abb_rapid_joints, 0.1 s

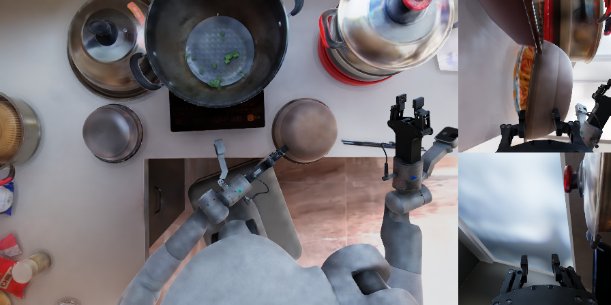R joints -57 10 46 -115 131 35 39, 248 -472 254, 90 -3 44, 45 8 -89, 33. L joints 1 16 62 -106 -97 10 10, 236 -221 51, 32 -93 -16, 5 -15 99, 36. Camera 279 -107 770, 1 4 -100, -35 -94 -4
T_ROB_R: MoveAbsJ [-57.2,10.3,45.6,-115.1,131.3,35.0,39.0], vmax, fine, tool0;
T_ROB_R: g_MoveTo 33.2;
T_ROB_L: MoveAbsJ [0.7,16.2,61.9,-105.8,-97.2,9.6,10.5], vmax, fine, tool0;
T_ROB_L: g_MoveTo 36.4;

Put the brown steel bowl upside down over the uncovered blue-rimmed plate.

T_ROB_R: g_MoveTo 32.4;
T_ROB_L: MoveAbsJ [0.7,16.4,61.8,-106.5,-97.4,9.6,11.6], vmax, fine, tool0;
T_ROB_L: g_MoveTo 43.2;
